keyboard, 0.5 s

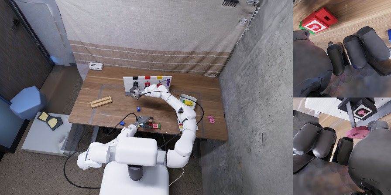R -78 1222 838, -3 71 70, 100 0 4, 39, tips -24 -140 237, -22 -185 237, -4 -138 138, 19 -142 130, 32 -145 124. L 67 1331 570, 50 87 -2, 6 -1 100, 52, tips -54 138 231, -52 197 232, -18 138 131, 4 142 127, 23 145 123. Camera 1394, 1 84 54, 100 -2 0

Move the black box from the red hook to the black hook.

R> w15 x39 L> z3
